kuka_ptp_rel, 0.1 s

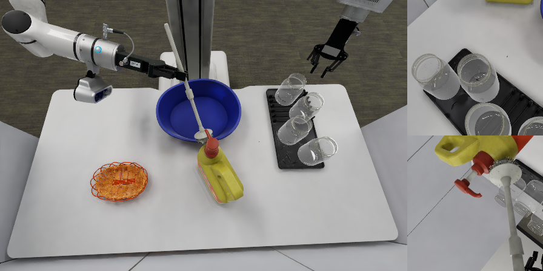R joints 20 101 -100 -64 123 67 37, 364 -19 300, 22 96 -16, -75 6 -66, 16. L joints 17 -73 88 107 -74 -59 50, 272 389 193, 44 -18 -88, -67 -71 -19, 26. Camera 648 13 650, -36 3 -93, 4 100 2

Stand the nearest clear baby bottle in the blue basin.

R: GRIP(0.0)
L: PTP_REL {A1 1.33, A2 0.68, A3 -0.04, A4 0.37, A5 -0.62, A6 0.54, A7 0.93}
L: GRIP(27.0)
